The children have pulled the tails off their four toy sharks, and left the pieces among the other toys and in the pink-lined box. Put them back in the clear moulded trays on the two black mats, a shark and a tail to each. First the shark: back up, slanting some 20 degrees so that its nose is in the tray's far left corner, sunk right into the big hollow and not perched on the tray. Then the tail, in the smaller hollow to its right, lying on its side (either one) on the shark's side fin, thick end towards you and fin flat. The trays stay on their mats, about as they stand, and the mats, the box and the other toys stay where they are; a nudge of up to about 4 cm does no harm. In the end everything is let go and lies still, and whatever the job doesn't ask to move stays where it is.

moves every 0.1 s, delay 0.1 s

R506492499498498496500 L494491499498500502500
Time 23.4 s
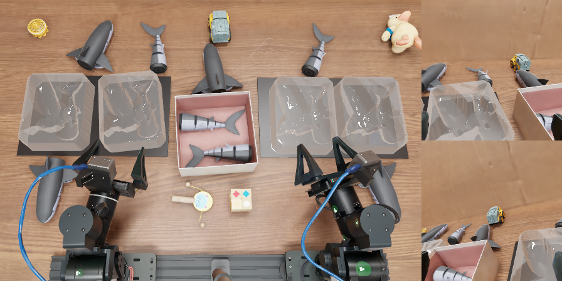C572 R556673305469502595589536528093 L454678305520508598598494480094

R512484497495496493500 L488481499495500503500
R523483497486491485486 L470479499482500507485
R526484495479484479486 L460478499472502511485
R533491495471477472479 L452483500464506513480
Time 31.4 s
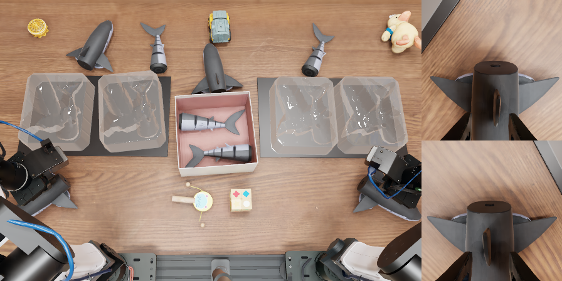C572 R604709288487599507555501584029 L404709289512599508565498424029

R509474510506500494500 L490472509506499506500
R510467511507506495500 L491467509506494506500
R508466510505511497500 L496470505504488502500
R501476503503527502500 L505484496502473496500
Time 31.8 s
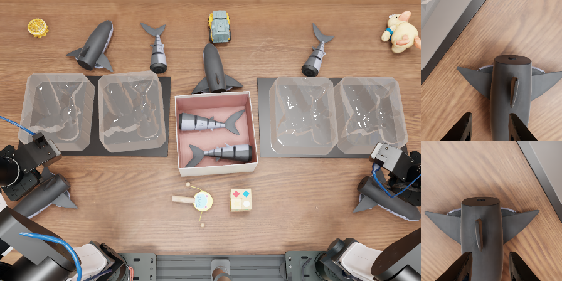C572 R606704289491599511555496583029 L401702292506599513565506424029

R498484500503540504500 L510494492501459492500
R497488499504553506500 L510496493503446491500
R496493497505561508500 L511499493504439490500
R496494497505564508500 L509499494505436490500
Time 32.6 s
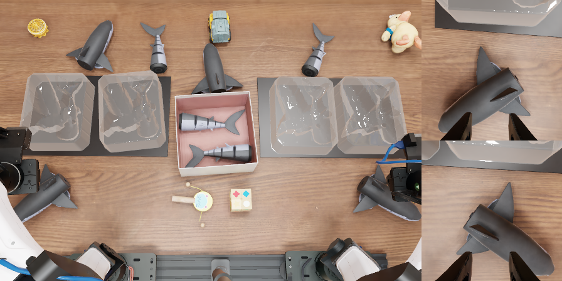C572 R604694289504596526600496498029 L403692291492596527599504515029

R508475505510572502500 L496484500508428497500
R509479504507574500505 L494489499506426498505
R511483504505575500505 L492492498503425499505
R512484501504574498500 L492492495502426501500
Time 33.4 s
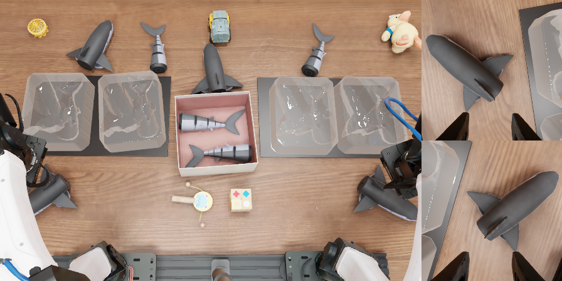C572 R603686290528596505524498403033 L405684291470595504510499599033

R512492504504568488505 L490500498501432510505
R509512500501555488500 L493520494498445510500
R506529496499543489500 L497537491496457508500
R504532496498528491500 L499540490495472506500
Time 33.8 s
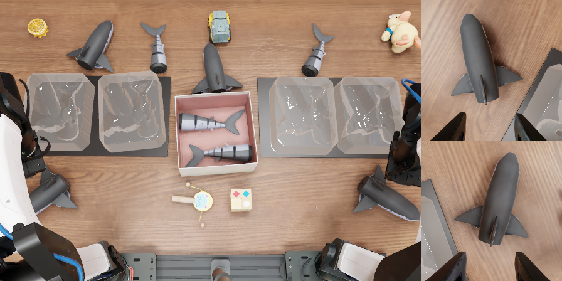C572 R604686290530594486468496405037 L404684291470594485456500590038

R503531496498518493500 L500538490494483505500
R504517499498509494500 L499525491495491504500
R504508498497505494500 L499515491495495504500
R505503500497502495500 L499510492494497503500
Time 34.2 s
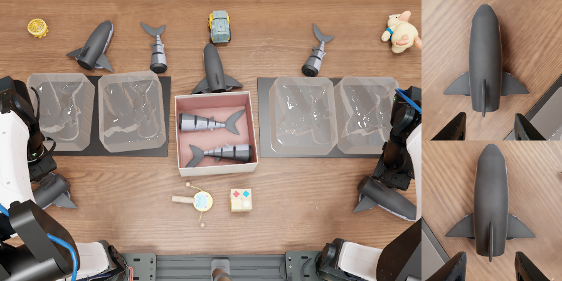C572 R604695288529593478446497416037 L404693290472593478436500577038

R505502500497501495500 L499509493494498503500
R504502500497500495500 L499509493494499503500
R504502500497500495500 L499509493494500502500
R504501500498500496500 L499508494495500502500
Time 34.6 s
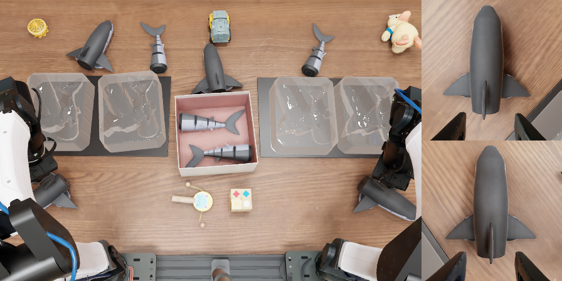C572 R604696288530593477445497417037 L404694289472593476435500576038

R503501500 L499504497497500502500
L499502499
hold
hold
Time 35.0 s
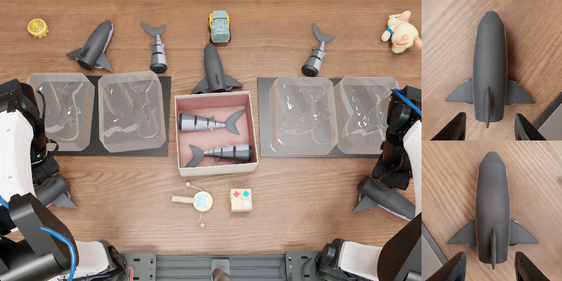C572 R605696288533591476445498417037 L404695288470591473435501576038

hold
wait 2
R498506501 L502507500
R497513502 L504513501
R495524502 L506524501
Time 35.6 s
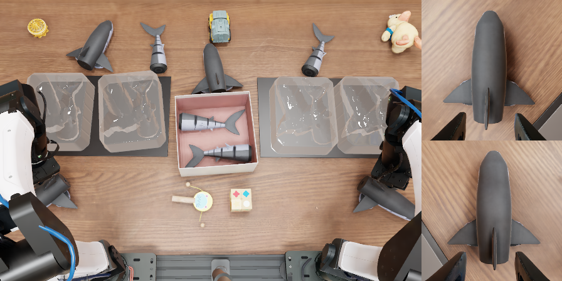C572 R605697289533591476445498416037 L404697288469591473435501576038

R494532502 L506532502
R495532499 L505532500
R496528498 L504528498
R498519498 L502519498
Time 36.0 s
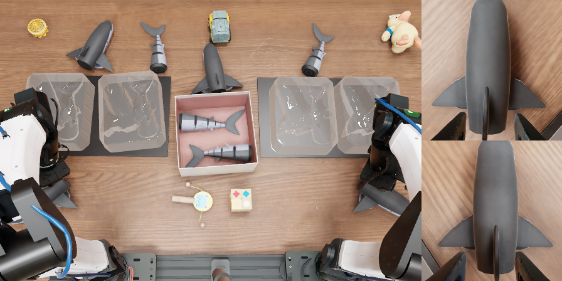C572 R604707289534591476445498416037 L405707289469591473435501576038

R498513499 L502513499
R499507499 L501506500
R499503499 L501503500
hold
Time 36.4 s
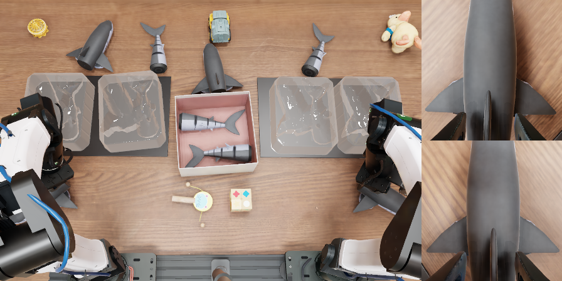C572 R603712289533591476445498416037 L406712289469591472435501576038

hold
hold
R499500500501500501463 L501500500501500499463
R499500500501500501463 L501500500501500499463
R499500501501500501486 L501500500500500499487
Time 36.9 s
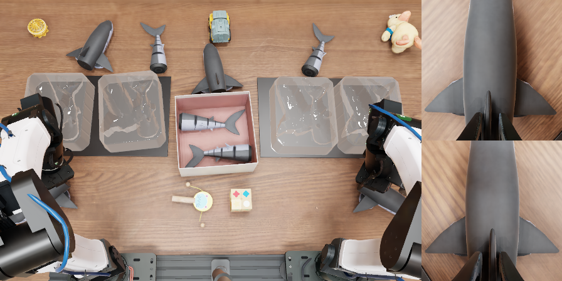C572 R603712289533591476445498416010 L406712289469591472435501576010

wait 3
R501487508505500499496 L498488508505500501496
R504473515509500498496 L494477515509500503496
R504459516509500498496 L494466515509500503496
R505447513508499497496 L494456513508500503496
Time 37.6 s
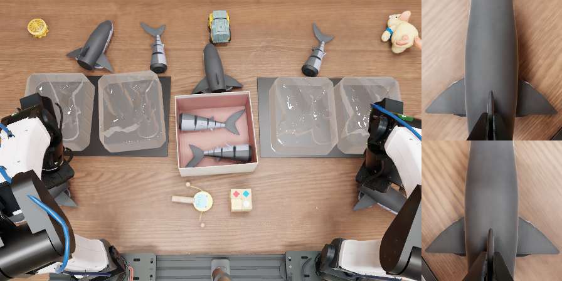C572 R603709290532592478445499417005 L406711290470592474435500576005

R506444513505491496496 L493448512507504504496
R505445515504483496496 L493445513506508505496
R505452523502466496496 L491444521507521506496
R505458528500453495496 L489446527507532507496
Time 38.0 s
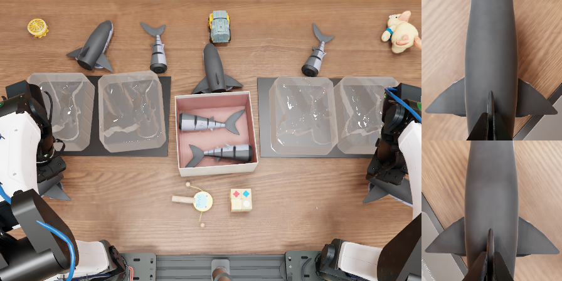C572 R603697292533593482449501414005 L406700291470592477436498576005

R505463530497442494496 L488453532506543508496
R505465532495435492496 L487459534504550508496
R505465533494434491496 L487462536503554508496
R503466532494434490496 L488462537502557508496
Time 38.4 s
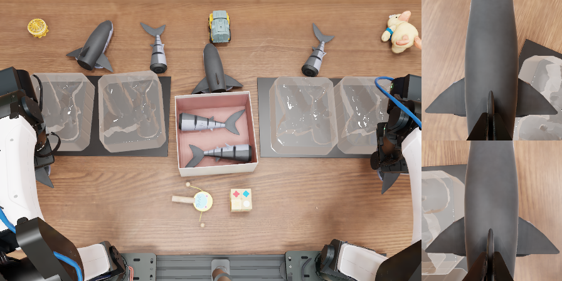C572 R603688301538593502504501400005 L403688301461592499471489595005

R502467532494435490496 L488467538501558506496
R502466531495435489496 L487472538500558504496
R502470534495433490496 L489471539501558503496
R503474535494432490496 L491471541503559503496
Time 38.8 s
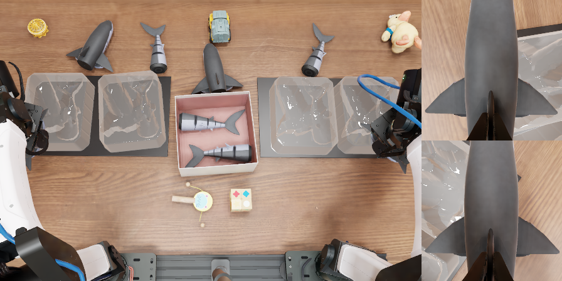C572 R602683309535592519556495417005 L400683311465592518518488598005

R501473536495430490496 L492471544504561502496
R499474538497428490496 L493470546506563501496
R498480538499433490496 L495480541506556501496
R497486537502438491496 L498492536507549501496
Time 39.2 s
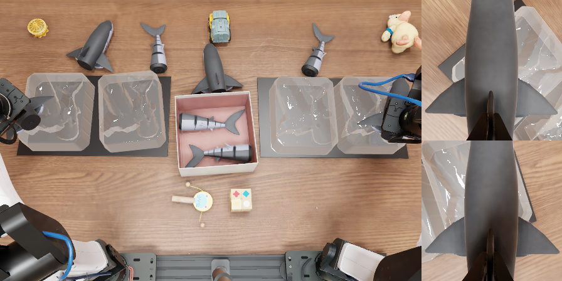C572 R603678319521592534596487477005 L395678324485592535571486569005

R494509531501450495496 L503512524505536499496
R493527525500460497496 L505526515503526498496
R494531519500473499496 L504522510503516499496
R495530511499483500496 L503519505502509499496
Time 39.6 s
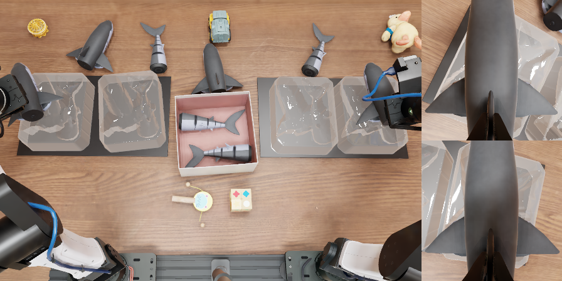C572 R602683328507591540596482523005 L395685331500592538589483542005

R497516507501490501496 L501507504503505500496
R499504505502495501496 L500499504504503500496
R499498504502497501496 L500496504503503500496
R500498504 L499495504504502500496
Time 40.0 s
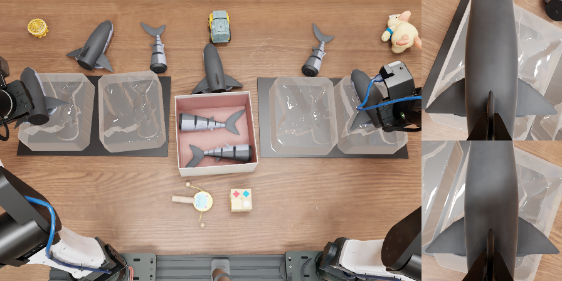C572 R601689329503592539593483533005 L396690331502593538591483538005

R500498503 L499495504504502500496
R500498504 L499495504503502500496
R500498503 L500495502
R501498502 L499495502
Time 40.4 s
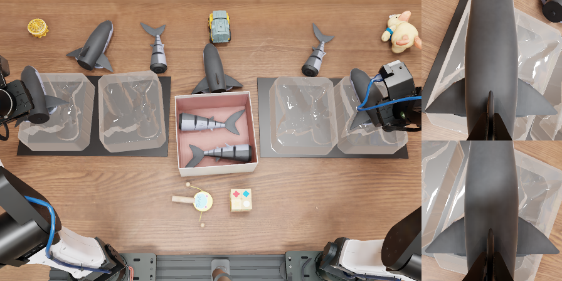C572 R601689330503592540593483534005 L396689331503592539591482537005

R501498502 L499496501
R501498502 L498496501
R501498502 L499496501
R501497502 L499496501
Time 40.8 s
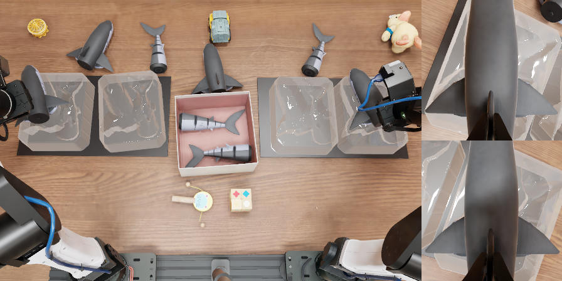C572 R601689330502592540593484534005 L396689331503592540592481536005

R501497501 L499496502
R501497501 L499496502
R501497501 L499496501
R501497502 L499496501
R501498502 L499496502
R501498501 L499496501
L500498501
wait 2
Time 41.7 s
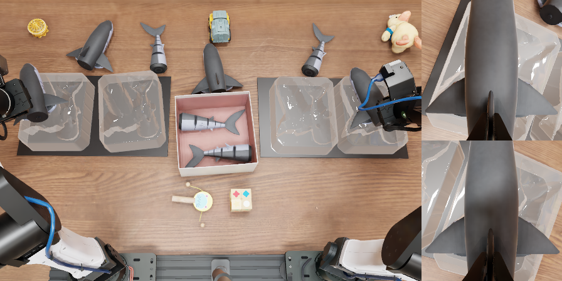C572 R601689330502592540593483534005 L396689332503591540592482536005

R504500500502499500496 L500501500501500500496
R508501500504499499496 L500503500
R508511499503499500496 L500507500503500501496
R503522496 L500513500503500501496
R497528491497498502496 L502519496
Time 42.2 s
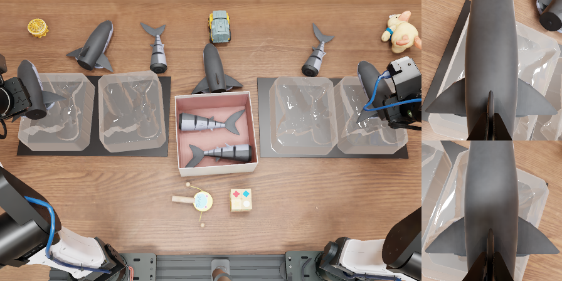C572 R605687333504589546592479532005 L395688333501590543592482535005

R494528490496498503496 L504521493
R494522491496499503496 L503516494
R495517492496499502496 L504512493498500498496
R495513492497500502496 L503508494
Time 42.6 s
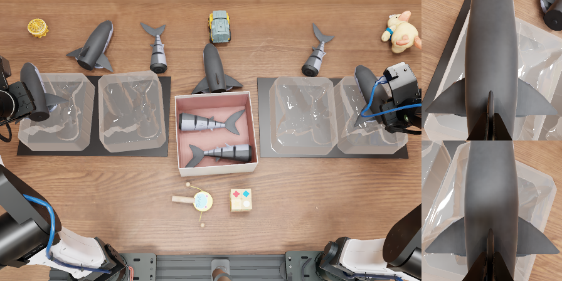C572 R605692332503589546592479533005 L395692333500590544592482535005

R495513492497500502496 L503508495
R495513492497500502496 L503508495
R495512492497500502496 L503508495
R496509494497500502496 L502507495
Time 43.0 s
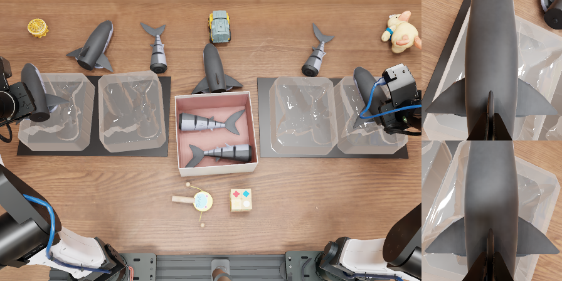C572 R605694332503589545592480534005 L395693333501590543592482535005

R498504497 L501504497
R498502498
R499502498
R499502498
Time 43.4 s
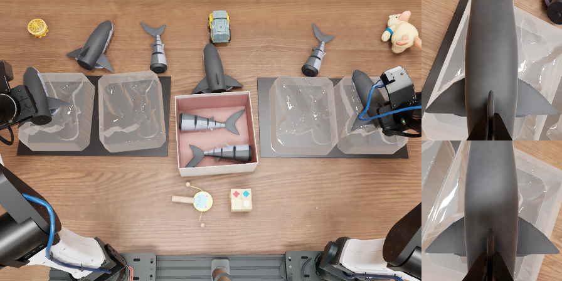C572 R604695331502590544592481534005 L395694332502591543592482535005

R499502499
R499502499
hold
hold
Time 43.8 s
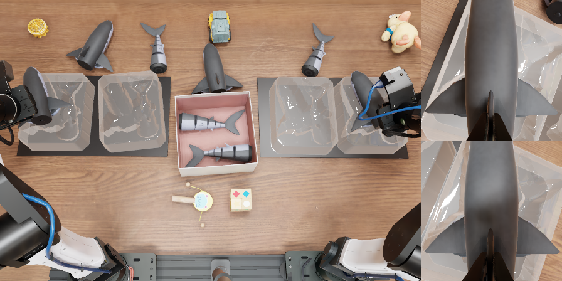C572 R604695330502590544592482534005 L395695332502590543592482535005

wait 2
R499504500 L500503500
R498507500 L500507500
R497513501 L500514500
R497515503 L501519499
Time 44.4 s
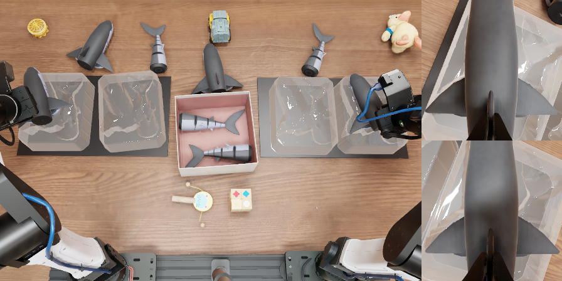C572 R604697330501590543592483534005 L395696332501590543592482535005

R497520502 L501522499
R497525499 L501524498
R499521502 L501526499
R500518504 L502530500497500498496
